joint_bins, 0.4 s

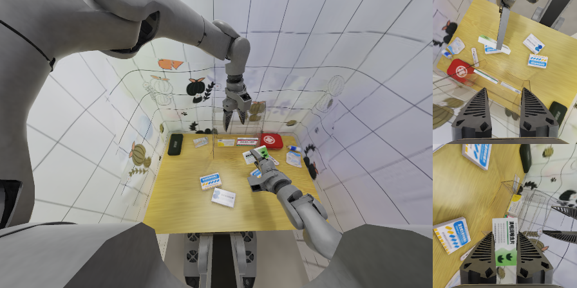R joints -83 -66 -42 -145 -86 -52 31, 388 -172 188, 84 12 -52, 44 39 81, 65. L joints -59 0 131 -62 -37 -17 -64, 528 -68 280, -5 -10 -99, -46 89 -6, 97. Base. Head 0 53. Camera 53 25 745, 60 1 -80, 1 -100 0

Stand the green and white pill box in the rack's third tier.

135 140 128 140 111 136 120 132 120 130 125 122 88 174 125 185 128 128 128 128 128
